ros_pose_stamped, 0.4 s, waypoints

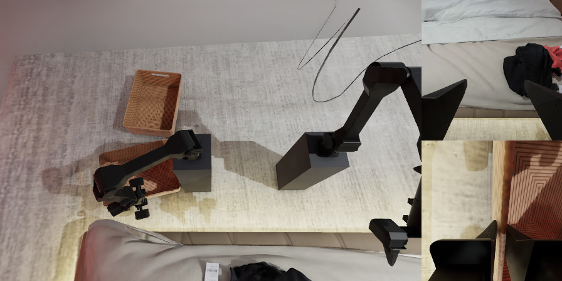R 111 -515 104, -16 -3 -99, -96 -22 16, 3. L 352 241 754, 77 -3 -64, -3 -100 1, 86. Camera 299 -188 1341, -36 1 -93, 2 100 0
right_pose: {position: {x: 0.1112, y: -0.5147, z: 0.1040}, orientation: {x: 0.780, y: -0.621, z: -0.053, w: 0.059}}
right_gripper: {position: 0.0030}
left_pose: {position: {x: 0.3522, y: 0.2413, z: 0.7536}, orientation: {x: 0.906, y: -0.012, z: 0.422, w: 0.012}}
left_gripper: {position: 0.0860}

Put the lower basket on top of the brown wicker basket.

right_pose: {position: {x: 0.1112, y: -0.5147, z: 0.1040}, orientation: {x: 0.782, y: -0.619, z: -0.051, w: 0.057}}
right_gripper: {position: 0.0388}
left_pose: {position: {x: 0.3521, y: 0.2413, z: 0.7540}, orientation: {x: 0.906, y: -0.012, z: 0.423, w: 0.012}}
